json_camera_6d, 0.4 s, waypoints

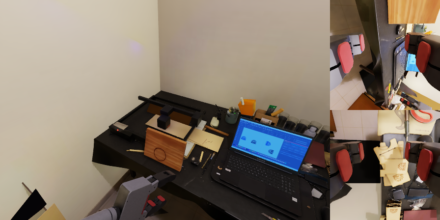R 843 458 576, -5 84 53, -87 -31 39, 106. L 5 359 723, 55 13 82, 37 -92 -10, 106. Base. Camera 802, -1 -83 -56
{"right": {"position": [0.843, 0.458, 0.576], "rotation": [-0.496, 0.441, -0.748, -0.866, -0.306, 0.395], "gripper": 0.106}, "left": {"position": [0.005, 0.359, 0.723], "rotation": [-0.744, -0.366, 0.559, 0.375, -0.921, -0.104], "gripper": 0.106}, "base": [0.000, 0.000, 0.000]}

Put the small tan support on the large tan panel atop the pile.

{"done": true}
